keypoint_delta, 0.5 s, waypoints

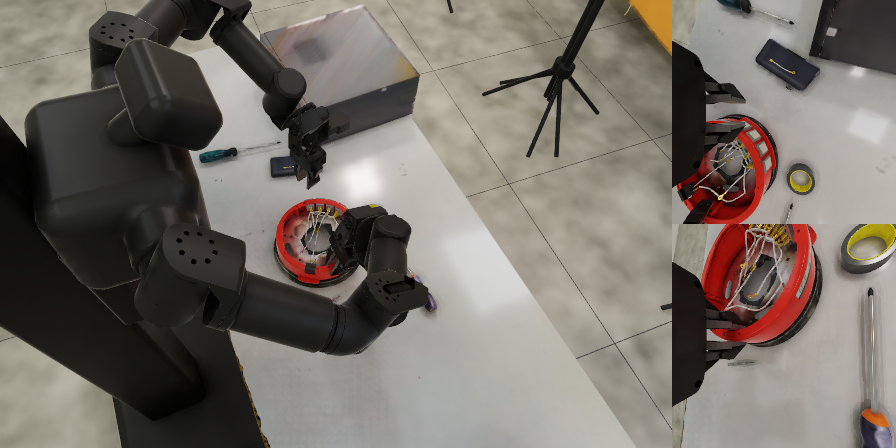R 0 1122 562, -34 94 -8, 44 8 -90, 18. L -74 1077 798, -8 99 -7, 69 1 -72, 31. Camera 1189, 0 85 52, 100 0 0

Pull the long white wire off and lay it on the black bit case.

R497501502509501480493498513 L513505375528495493491497447
